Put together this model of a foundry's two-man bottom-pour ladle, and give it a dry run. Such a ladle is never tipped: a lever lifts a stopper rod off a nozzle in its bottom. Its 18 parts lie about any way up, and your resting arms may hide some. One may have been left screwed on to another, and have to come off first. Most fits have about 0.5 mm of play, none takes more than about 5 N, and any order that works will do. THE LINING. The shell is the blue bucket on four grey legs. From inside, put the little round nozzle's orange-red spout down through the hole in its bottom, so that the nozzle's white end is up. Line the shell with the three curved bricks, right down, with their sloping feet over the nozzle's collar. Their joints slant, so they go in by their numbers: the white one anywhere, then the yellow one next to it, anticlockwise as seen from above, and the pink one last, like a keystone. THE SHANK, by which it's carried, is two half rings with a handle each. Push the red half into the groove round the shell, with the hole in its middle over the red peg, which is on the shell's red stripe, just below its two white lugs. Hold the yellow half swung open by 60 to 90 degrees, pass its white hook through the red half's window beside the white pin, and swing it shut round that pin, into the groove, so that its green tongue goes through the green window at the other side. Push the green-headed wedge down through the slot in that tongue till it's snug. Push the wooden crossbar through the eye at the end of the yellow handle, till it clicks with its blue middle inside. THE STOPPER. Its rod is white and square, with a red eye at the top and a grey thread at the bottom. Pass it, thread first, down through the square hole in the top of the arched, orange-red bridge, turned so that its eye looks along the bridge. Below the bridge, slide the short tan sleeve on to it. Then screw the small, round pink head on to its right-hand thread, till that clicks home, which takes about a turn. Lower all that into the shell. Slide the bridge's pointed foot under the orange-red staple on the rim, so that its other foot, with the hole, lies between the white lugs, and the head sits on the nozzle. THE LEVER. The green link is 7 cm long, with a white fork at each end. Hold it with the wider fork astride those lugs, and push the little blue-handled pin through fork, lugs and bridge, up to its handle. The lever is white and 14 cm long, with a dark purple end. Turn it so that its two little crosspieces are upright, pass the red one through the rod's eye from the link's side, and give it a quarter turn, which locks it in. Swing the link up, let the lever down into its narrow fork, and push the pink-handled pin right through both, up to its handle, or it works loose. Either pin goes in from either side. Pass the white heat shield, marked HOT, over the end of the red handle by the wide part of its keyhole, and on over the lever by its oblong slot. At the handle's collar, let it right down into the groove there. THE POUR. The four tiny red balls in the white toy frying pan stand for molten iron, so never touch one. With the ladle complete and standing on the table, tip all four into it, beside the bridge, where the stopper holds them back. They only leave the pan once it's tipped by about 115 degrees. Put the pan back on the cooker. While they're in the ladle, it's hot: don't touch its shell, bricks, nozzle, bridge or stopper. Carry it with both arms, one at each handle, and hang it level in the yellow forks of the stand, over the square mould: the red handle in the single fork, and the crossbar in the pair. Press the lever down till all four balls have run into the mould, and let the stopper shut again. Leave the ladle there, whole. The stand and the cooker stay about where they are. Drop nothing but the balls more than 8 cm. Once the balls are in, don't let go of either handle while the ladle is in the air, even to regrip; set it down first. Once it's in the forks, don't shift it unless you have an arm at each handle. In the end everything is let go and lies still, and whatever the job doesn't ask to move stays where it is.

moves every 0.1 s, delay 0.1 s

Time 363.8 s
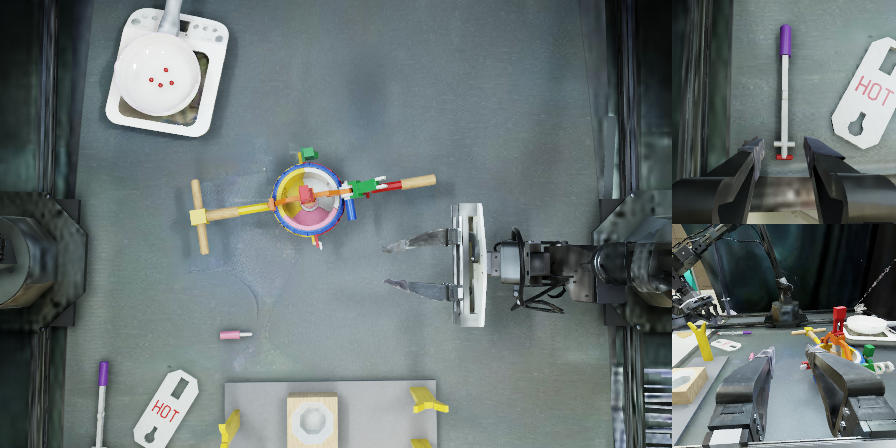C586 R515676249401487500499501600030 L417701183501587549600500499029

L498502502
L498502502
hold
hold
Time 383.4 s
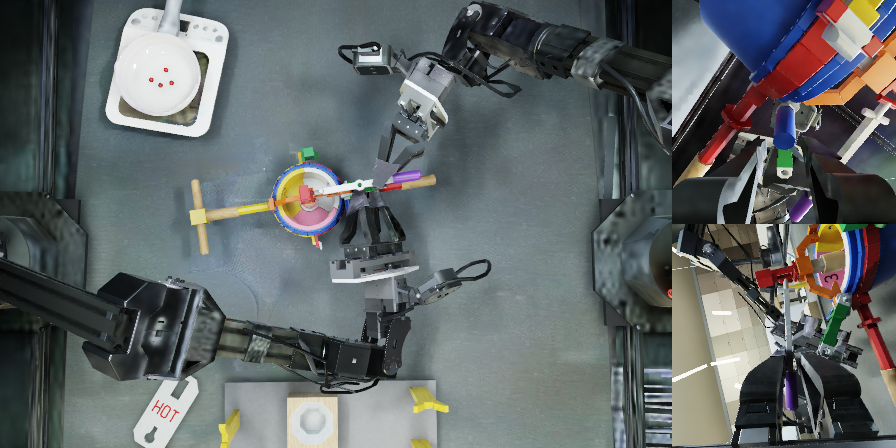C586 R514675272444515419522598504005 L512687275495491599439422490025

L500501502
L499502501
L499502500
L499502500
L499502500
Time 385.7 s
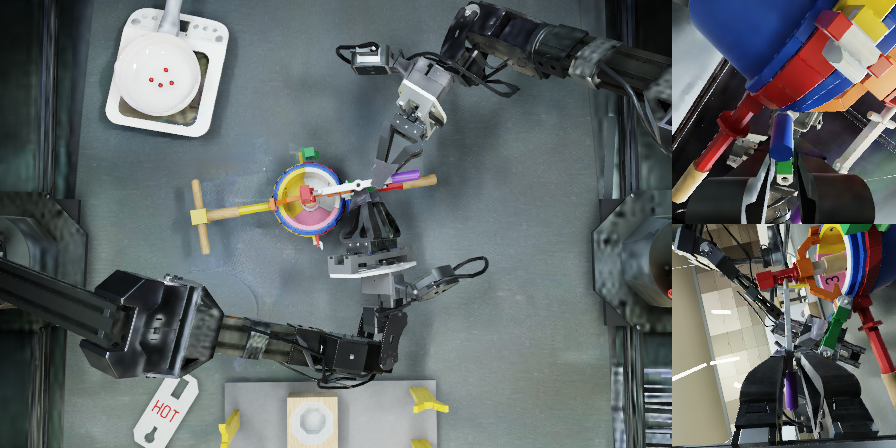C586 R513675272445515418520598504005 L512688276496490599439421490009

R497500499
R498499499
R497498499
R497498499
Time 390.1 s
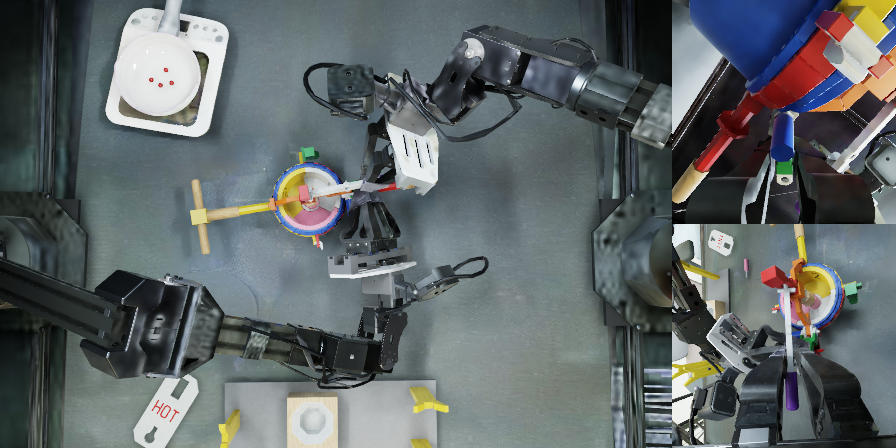C586 R510677273452577459493544590005 L512688276496490599439422489009

R500494503526495497496
R499492503526494495496
R498490504526494494496
R496488504523493490496
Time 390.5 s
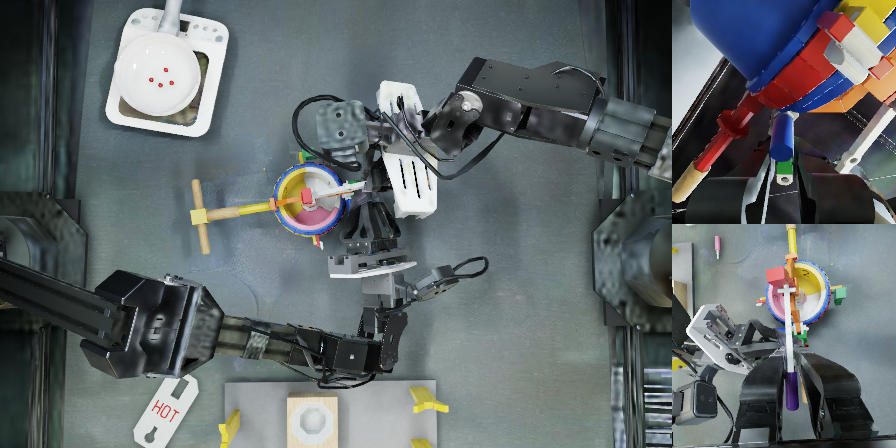C586 R510676273460589480488516598005 L512688276496490599439422490009

R495486504520493486496
R496490503513496489496
R496494503507499495496
R498498504503501499496
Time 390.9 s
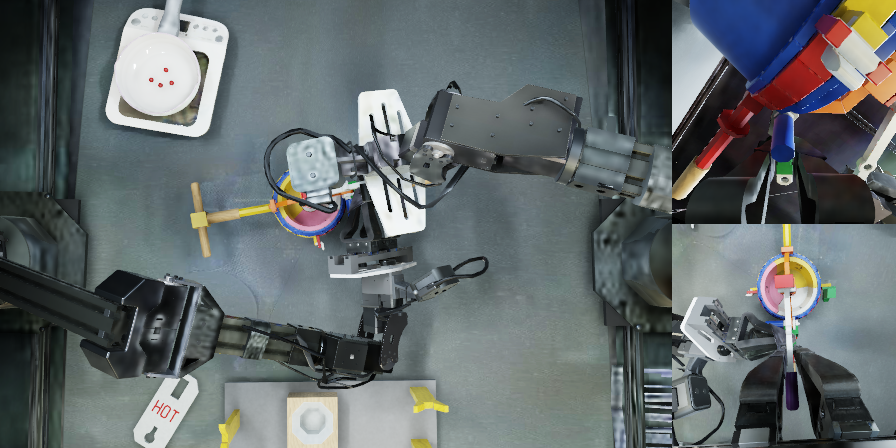C586 R510673274472596493482501598005 L512688276496490599439422490009

R497499504
R497499503
R497499503
R498499502
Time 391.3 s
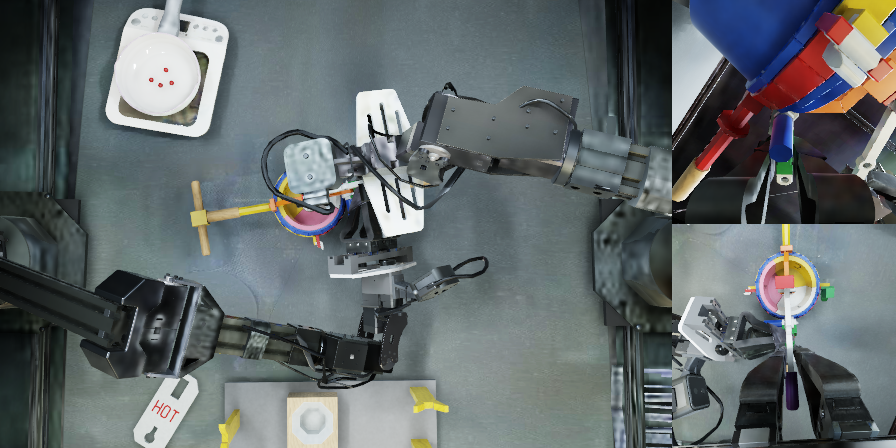C586 R509673274472596494483501598005 L512688276496490599439422489009

R499499501
R498499501
hold
hold
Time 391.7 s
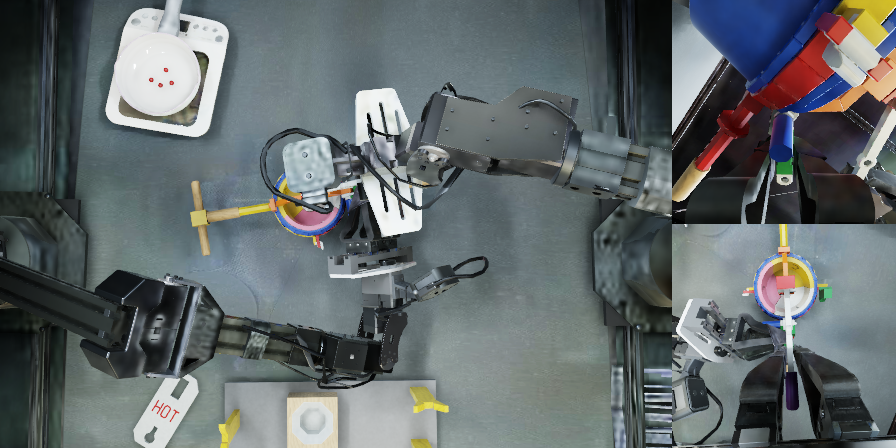C586 R509672274472596495483500599005 L512688276496490599439422489009

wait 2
L499498500502500492492
L497496499504501484492
L495495499505501478492
L495495498505501477492
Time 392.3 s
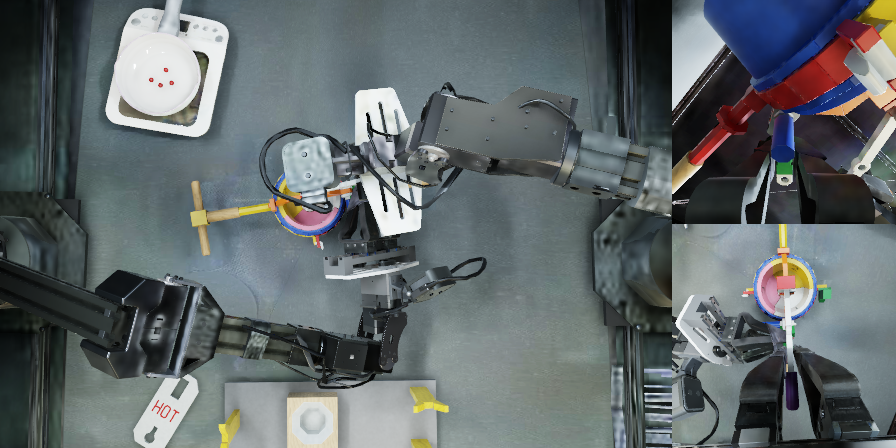C586 R509672274472596495483500599005 L511687276495487599427433487009

L495496499504500477492
L494496499504500478492
L494496499504500477491
L494497499504500477492
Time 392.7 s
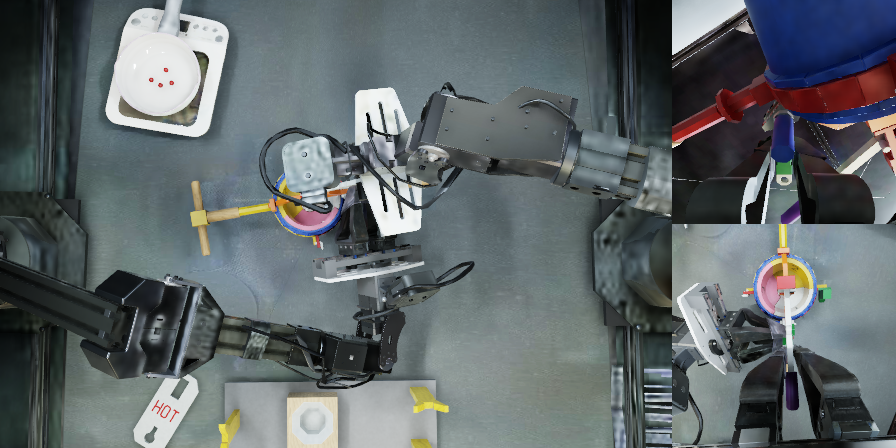C586 R509672274472596495483500599005 L509685275491484598410459485009

L493497499504499477492
L493498499504499478492
L494498499504499478492
L493499499503499477492
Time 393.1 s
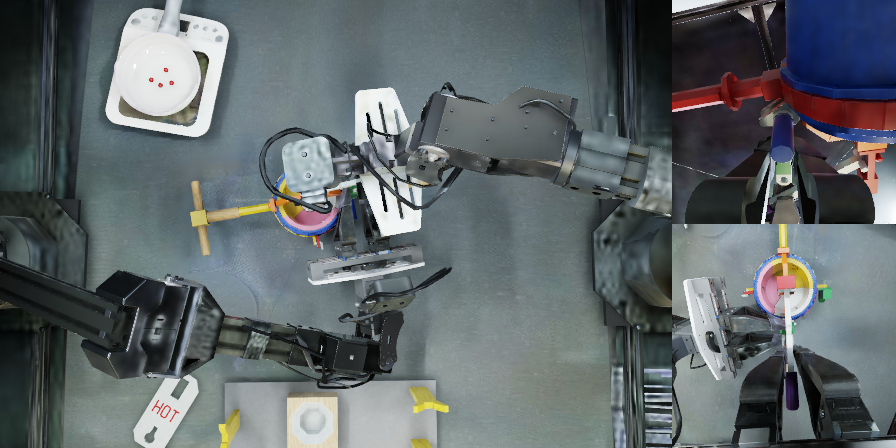C586 R509672274472596495483500599005 L507685275486481597402487483009

L496499499502499486492
L498499500501499495491
hold
hold
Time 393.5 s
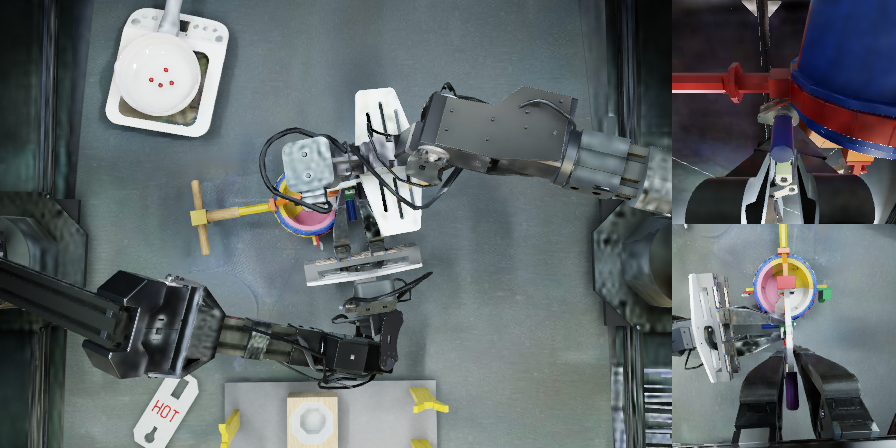C586 R509672274472596495483500599005 L506685275483481597401500483009

hold
R501500500495503501496
R501501498490505502496
R502503499487507503496
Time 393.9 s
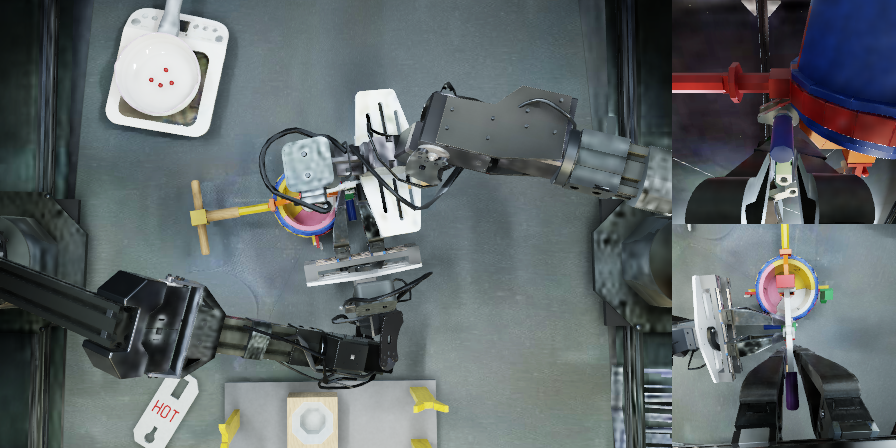C586 R509672274471595493485503599005 L506685275483481597402500483009

R503505499485508503496
R503505498485507503496
R503505497485507503496
R503504498490505502496
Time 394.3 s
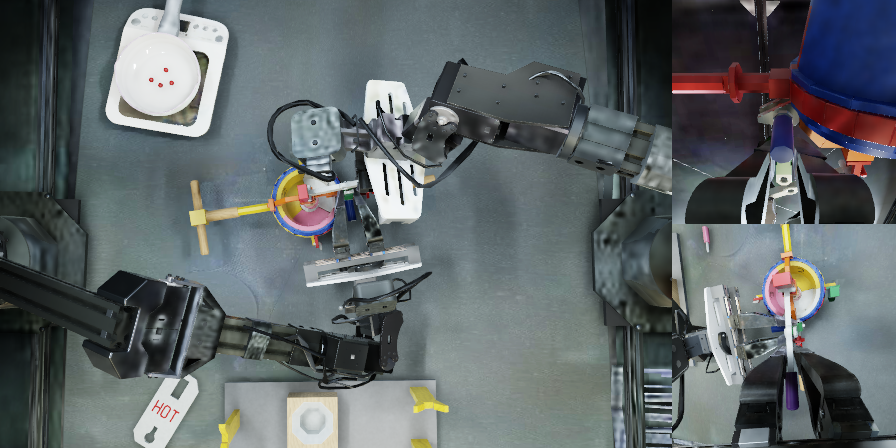C586 R509673273466591478495521598005 L505685275483481597402500482009

R502503498495502501496
R502503498
R502502499
R502503498
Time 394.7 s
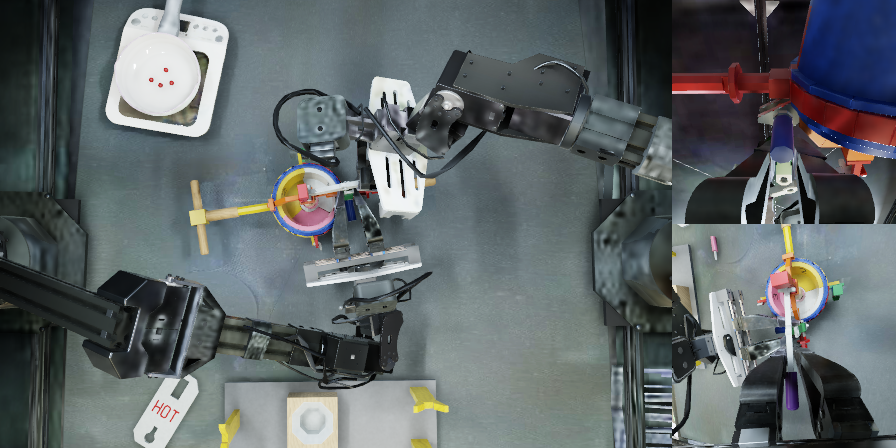C586 R509673273465590476497524597005 L505685275483481597402500482009

R502503498
R502502499
hold
hold
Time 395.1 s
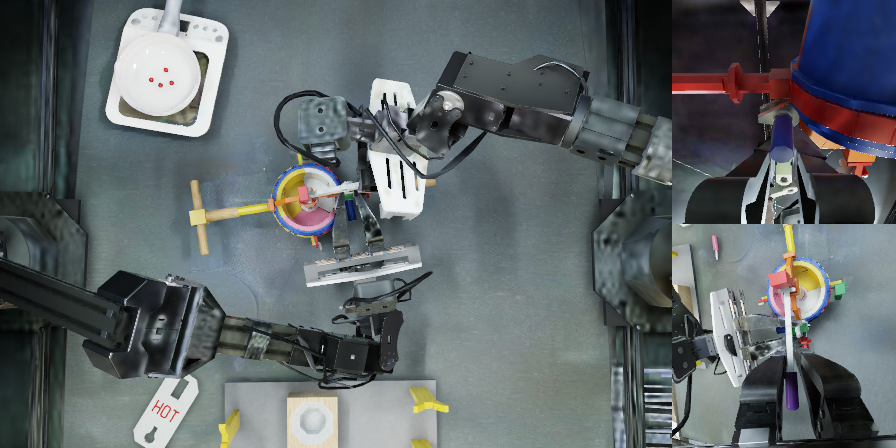C586 R509674273465590475496525597005 L505685275483481597402500482009

hold
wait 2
R501500501500499502496
R501502502500498504496
R500501503500499506496
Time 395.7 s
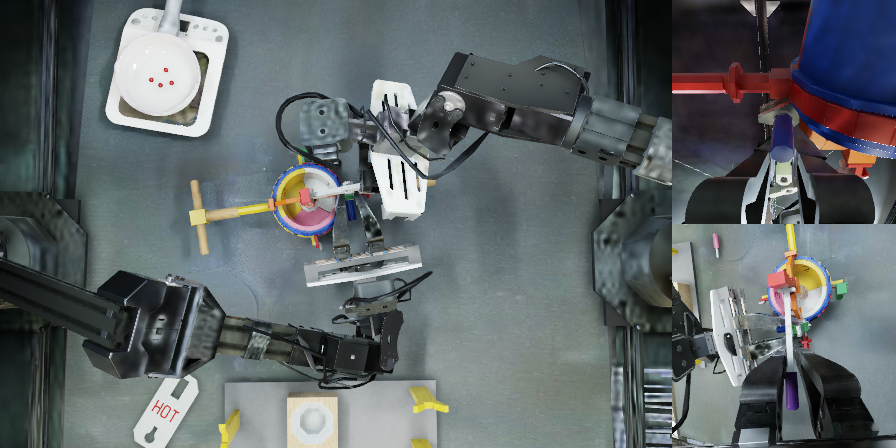C586 R510675273463589474494525597005 L506685275483481597402500482009

R500502502499500506496
R500502502499500505496
R499502502499500505496
R499502503499499504496
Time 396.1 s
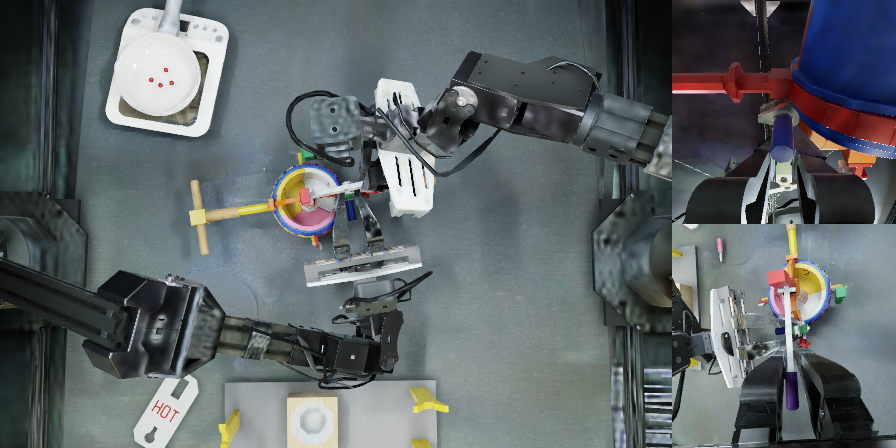C586 R510675273458587473491526596005 L506685275483481597402500482009

R500501503499497503496
R500501504501497502496
R500502503502497502496
R500504501504498503496
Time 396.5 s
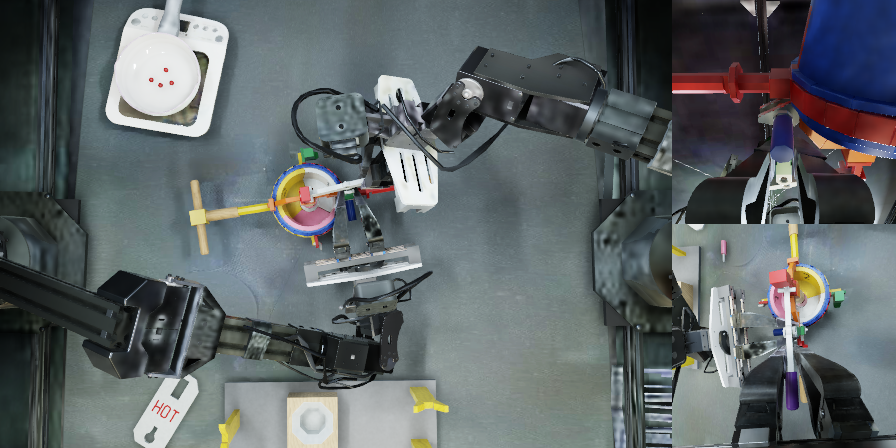C586 R510675274456585472486524596005 L506685275483481597402500482009

R500503501506499505496
R499503500507500506496
R499503500508500506496
R499503500506500503496
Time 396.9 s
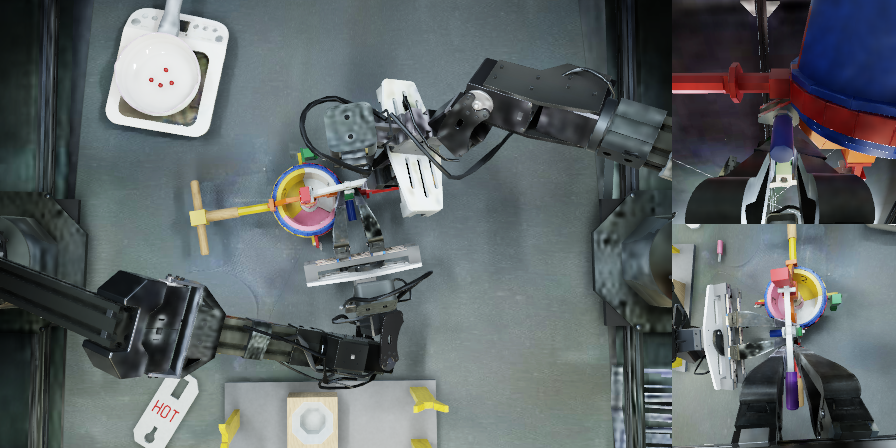C586 R510676274451584478484516597005 L506685275483481597402500482009

R500502500503500501496
hold
hold
hold
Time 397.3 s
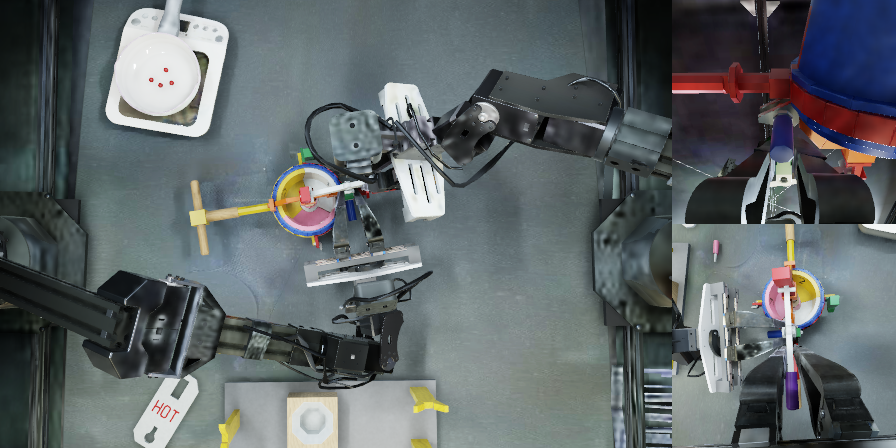C586 R510677274450584480484514598005 L506685275483481597402500482009

R500502500503500502496
R500503500507500505496
R500503500508499507496
R500504500508499507496
R500505500506500508496
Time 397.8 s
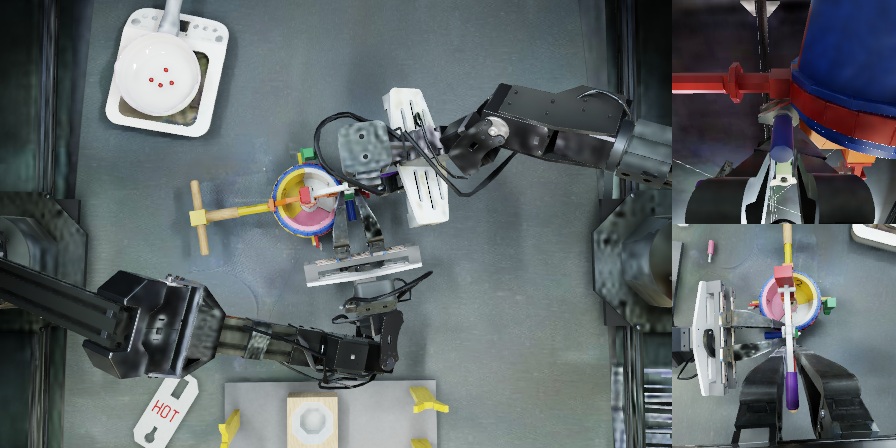C586 R510677274444582486482504598005 L506685275483481597402500482009

R499506500504501508496
R499504500501501506496
R499502500
hold
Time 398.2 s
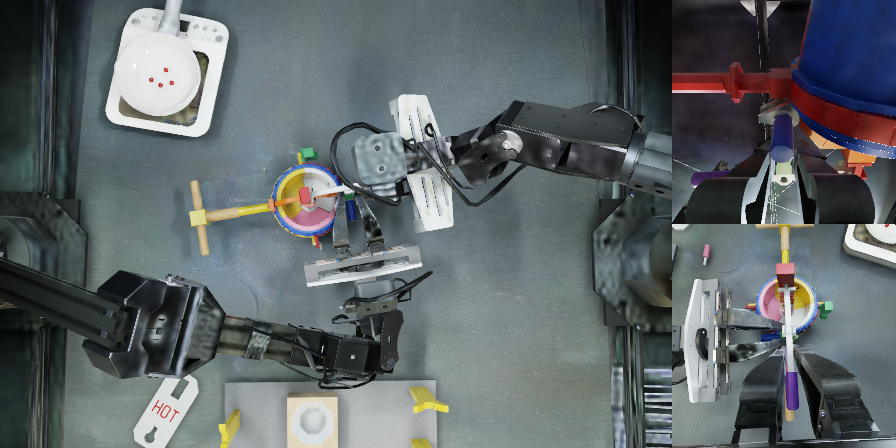C586 R510679274438578489482499598005 L506685275483481597402500483009

hold
hold
hold
hold
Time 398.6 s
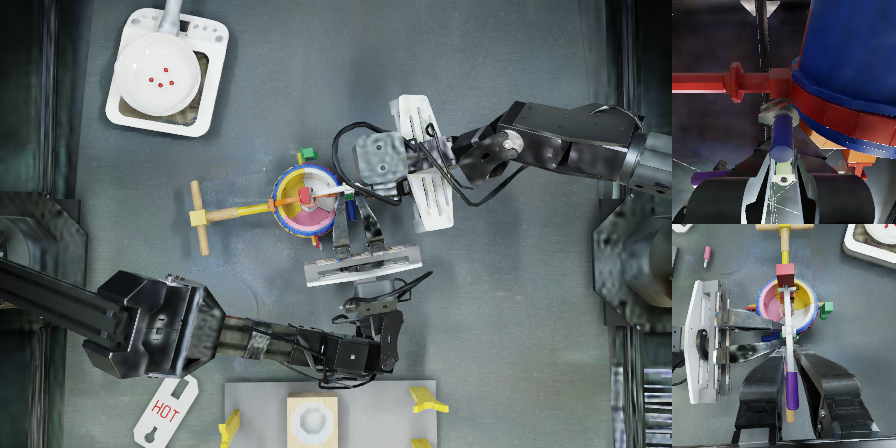C586 R510679274438577489482500598005 L506685275483481597402500483009

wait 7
L500500500500500499514
L500500500500500500509
L500499500500500500506
hold
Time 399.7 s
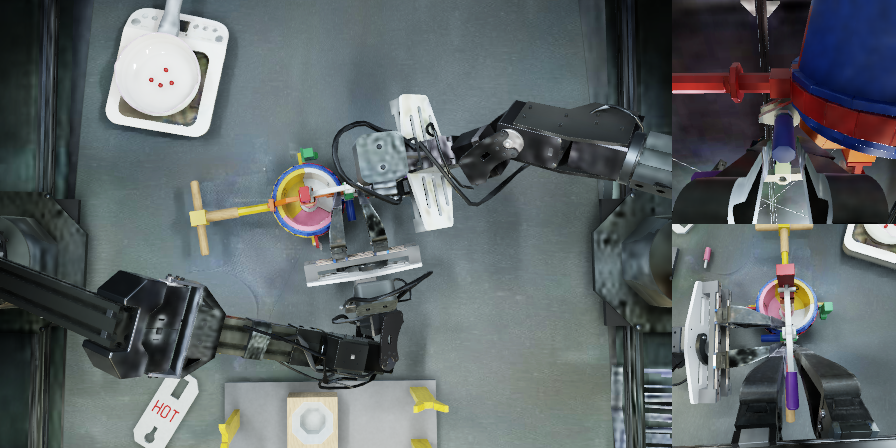C586 R510679274437577489482500598005 L506685275483481597402500483018

hold
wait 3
L502502490
R500502499 L503504479
R500503500 L500503471492503506500
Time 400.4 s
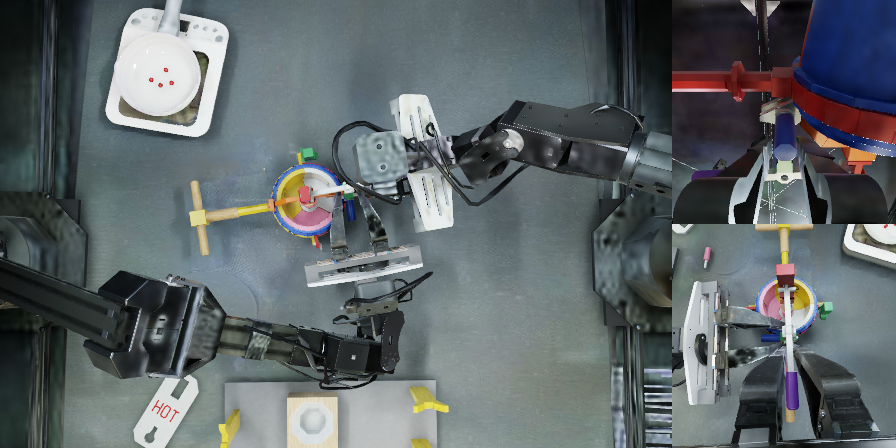C586 R510679274438577489482500598006 L506685273482481597402501482017

R500503500 L497501467485505512500
R500502500 L490496471474508517500
L485492478466509519500
L481492482461511518514
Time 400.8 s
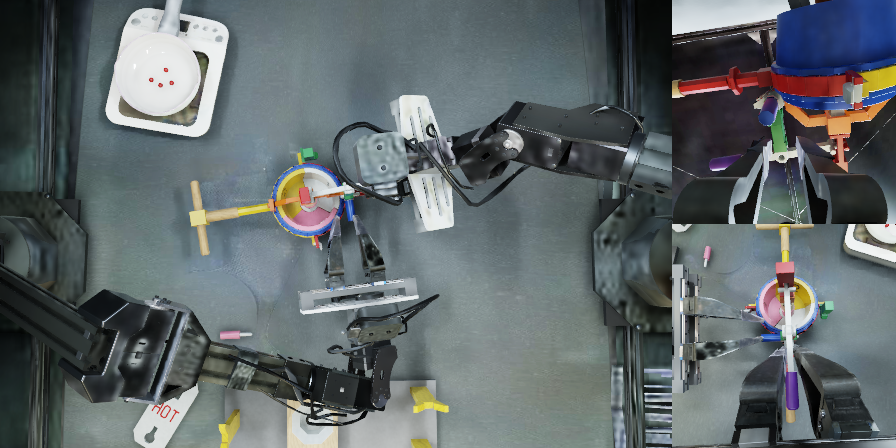C586 R510679274437577489482500598006 L504685263491506599403478492017

L479495483459512516514
L478497482457512512509
L477499481456513509500
L476500481456513505500
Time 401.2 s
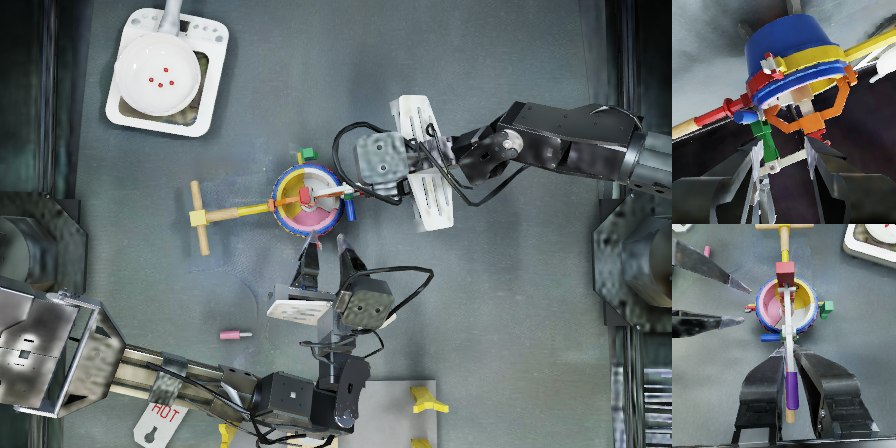C586 R510679274437577489482500598006 L497683257500554584409466522031

L475501483456512503500
L474502484456511499500
L474502483456510496500
L472503480457508491500
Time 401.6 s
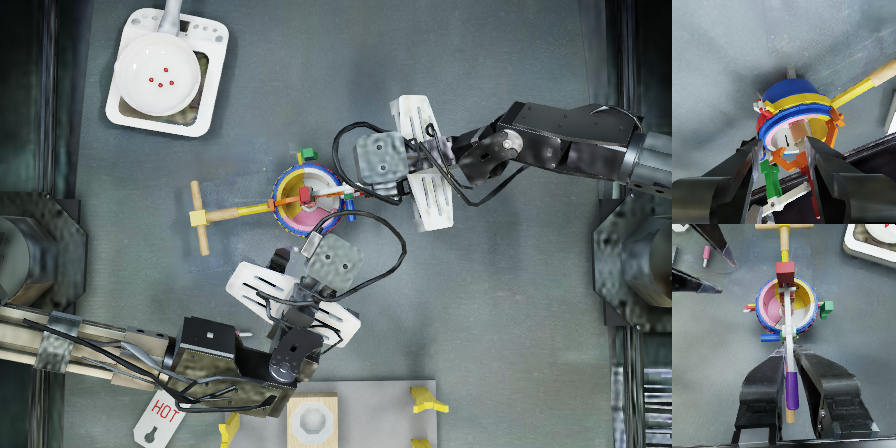C586 R510679274437577489482500598006 L489683251511589544415486550031

L472504479457505487500
L471506477458501482500
L470507477460498478500
L467509476466494472500
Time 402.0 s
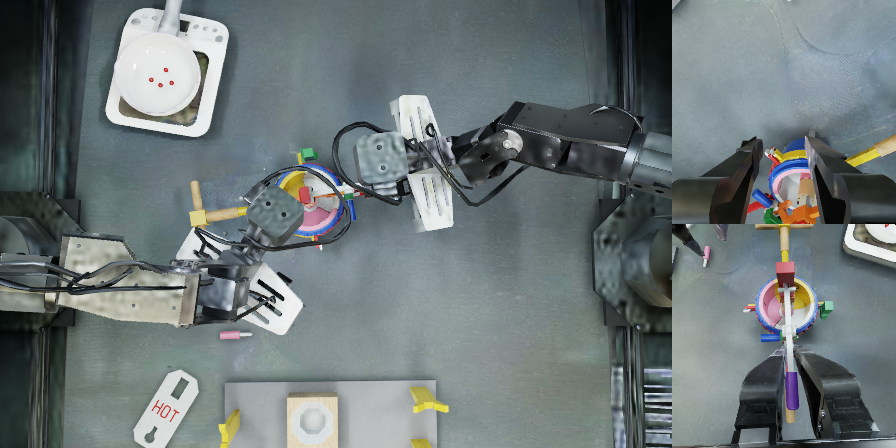C586 R510679274437577489482500598006 L478683243532595495420530552031

L465511475471490468500
L466513476489500468500
L468516481507508469500
L471518480520518473500
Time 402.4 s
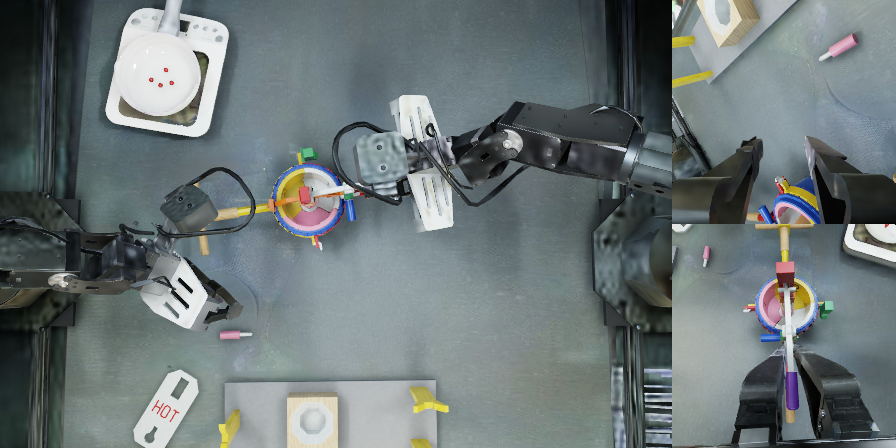C586 R510679274437577489482500598006 L467684235566572479442567546031

L473519481526522477500
L477521485530523480500
L478523487532523482500
L479530486535519485500
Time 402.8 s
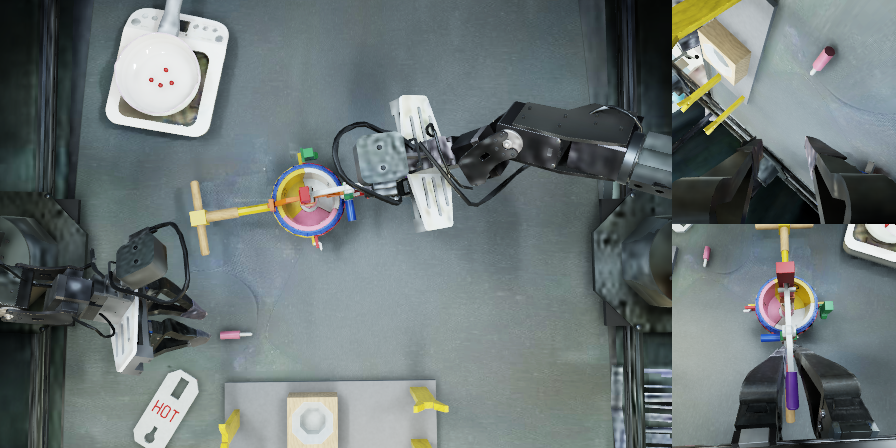C586 R510679274437577489482500598006 L460688228578559479476560577031

L479538485537515489500
L488547490542505496500
L497551498546496501500
L501535504531493502500
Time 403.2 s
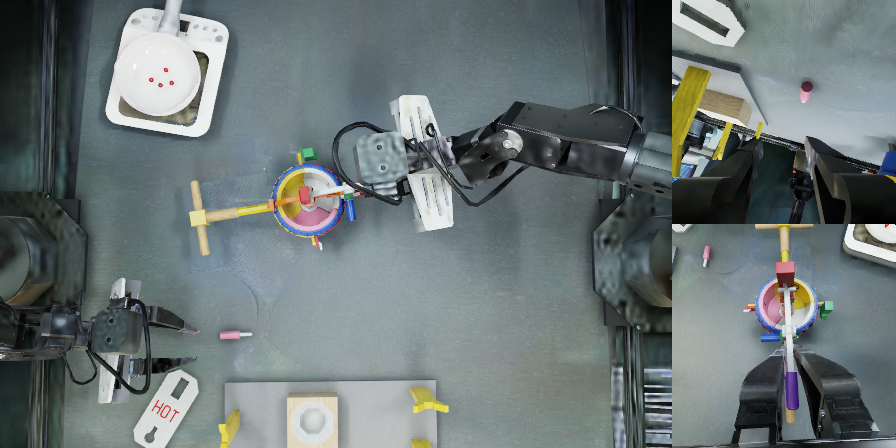C586 R510679274437577489482500598006 L455701221583556495497514599031

L500518506515495501500
L500508508505497501500
L500506505504499501500
L500505504503499500500
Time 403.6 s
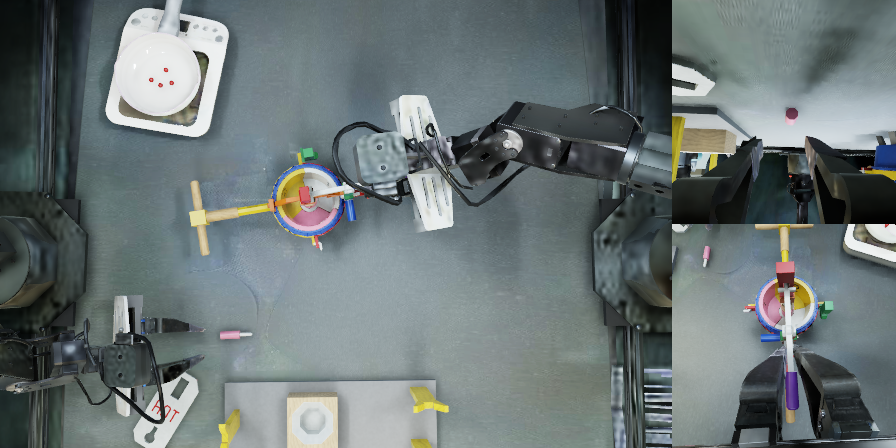C586 R510679274437577489482500598006 L455704221582557503494504600031

L499505504503499501500
L499503504
L499502502
L499502501
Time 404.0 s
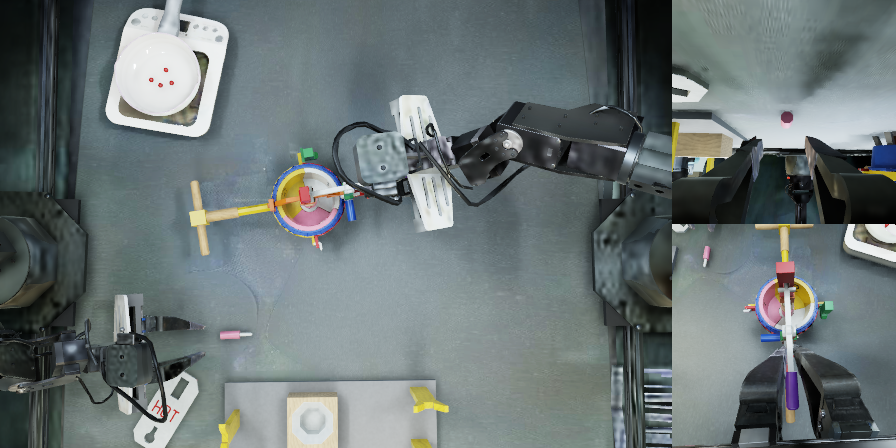C586 R510679274437577489482500598006 L455705222582557505493501600031

hold
hold
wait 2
L509506501
L517511501
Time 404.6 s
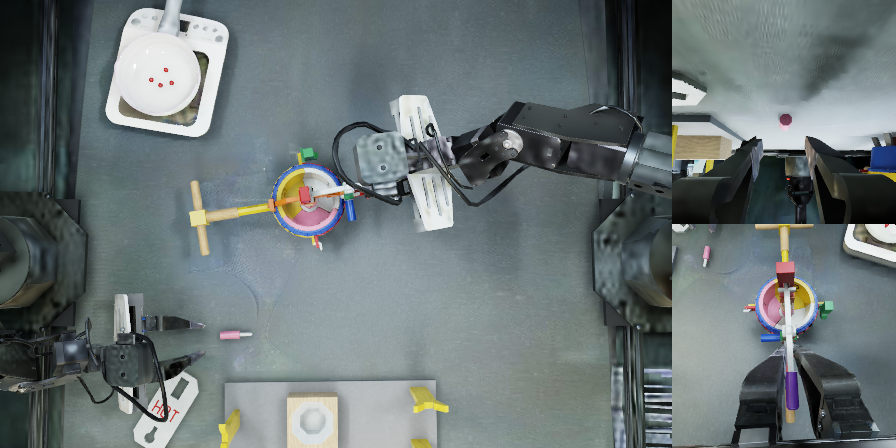C586 R510679274437577489482500598006 L455706222582557505493501600031

L520512502
L518510502
L515508501
L513506501
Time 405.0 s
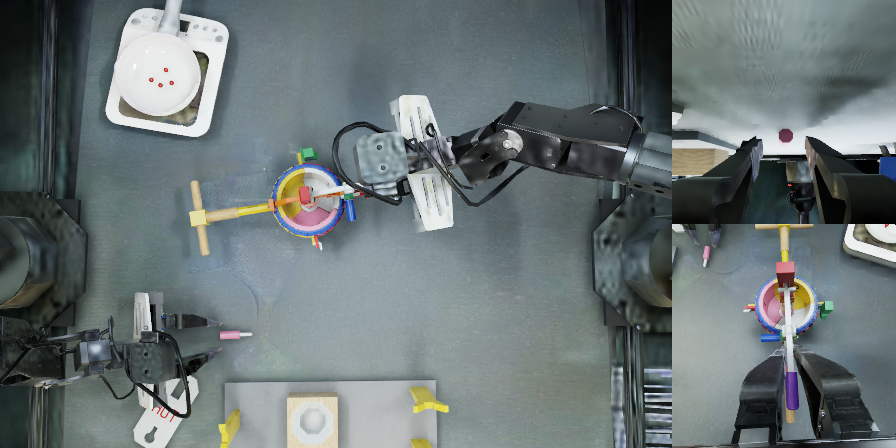C586 R510679274437577489482500598006 L461710223581558505494500600031

L508503501
L504501500
hold
hold
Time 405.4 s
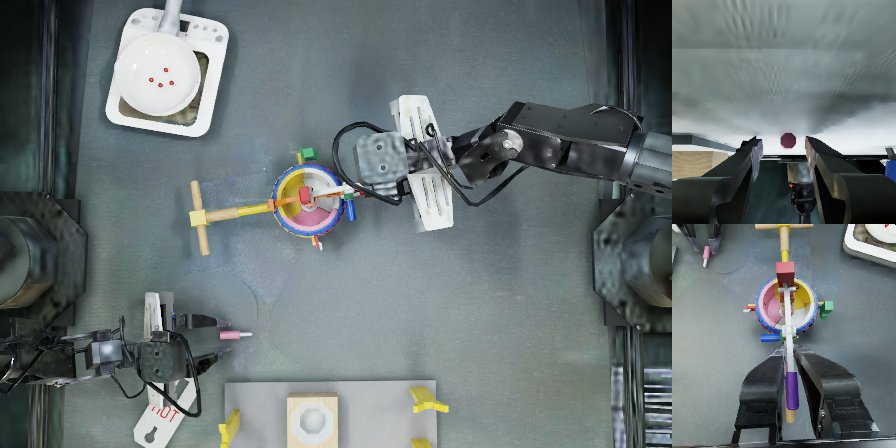C586 R510679274437577489482500598006 L463711223582557505494500600031

L500501502
hold
L500501501500499500469
L500500502500499500469
L500500502500499500481
